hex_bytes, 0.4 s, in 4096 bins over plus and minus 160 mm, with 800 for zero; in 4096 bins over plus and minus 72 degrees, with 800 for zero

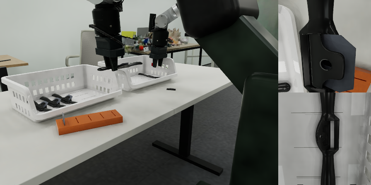R 106 219 1237, -8 99 7, 68 0 73, 37. L -100 140 764, 6 99 9, 68 2 -73, 21. Camera 307, 0 30 95, 100 0 0

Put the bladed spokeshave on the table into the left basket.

80080080080080080092E87B49487F8B88064D3FFF
